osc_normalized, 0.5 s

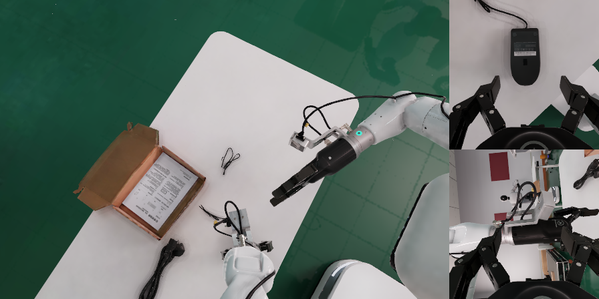R 399 -70 279, 38 92 -2, -7 1 -100, 87. L 386 49 87, 3 -15 -99, -70 -71 9, 88. Camera 416 120 1191, 16 -24 -96, -83 -55 0

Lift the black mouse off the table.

[0.001, 0.001, 0.002, 0.000, 0.000, 0.000, -0.71, 0.010, 0.018, -0.257, 0.000, 0.001, 0.011, -0.70]
